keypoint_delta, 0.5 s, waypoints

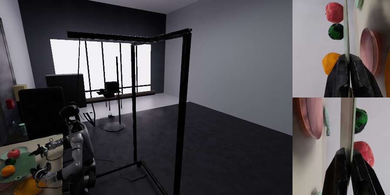R -930 750 999, -52 -1 -86, 4 -100 -1, 5. L -800 749 841, -91 -2 40, -3 100 -2, 4. Camera 850, 0 26 97, 100 0 0

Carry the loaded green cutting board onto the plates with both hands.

R440503448520492489519501490 L463503462494495483494504483
